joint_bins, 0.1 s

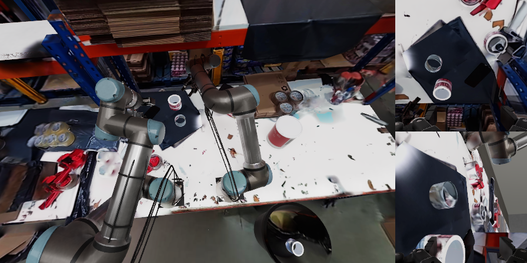R joints -78 -142 -50 -120 142 -39, 650 31 906, -57 69 -46, -16 45 88, 87. L joints 71 -127 112 -103 -82 -15, 372 236 1172, 49 -1 -87, 3 100 1, 87. Camera -146 -6 1815, 47 -2 -88, -9 -100 -2

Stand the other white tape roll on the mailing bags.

128 128 128 128 128 128 255 128 128 128 128 128 128 255
